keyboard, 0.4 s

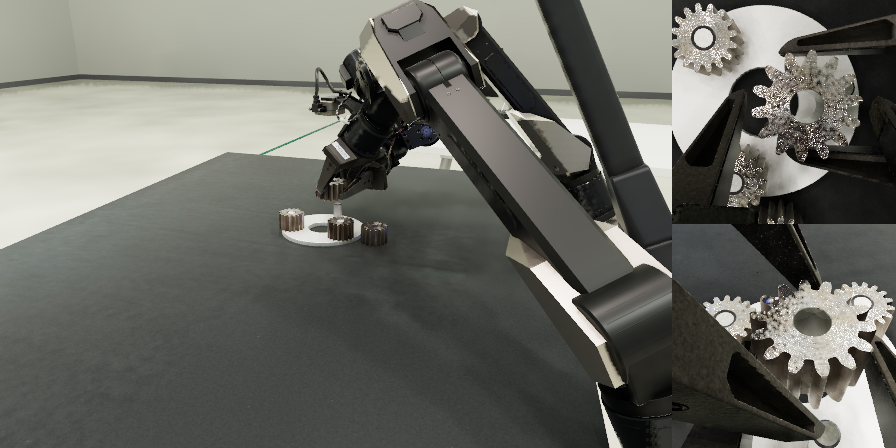R -5 269 913, -58 22 -79, -81 0 59, 50. L -3 250 911, -47 79 40, 64 -1 77, 66. Camera 332, 0 34 94, 100 0 0

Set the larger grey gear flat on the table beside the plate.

R> x42 L> a1 r1
